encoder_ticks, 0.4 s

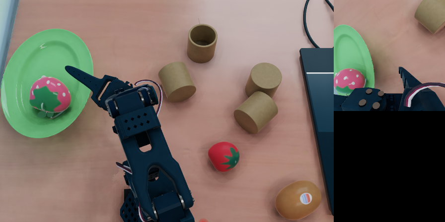R joints -19 -62 54 66 43, 154 57 102, 50 18 -84, -41 -81 -42, 104. Camera -151 -12 650, 45 -3 -89, -5 -100 0
1834,1338,2658,2803,2534,104

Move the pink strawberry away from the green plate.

1677,1635,2387,2792,2925,90
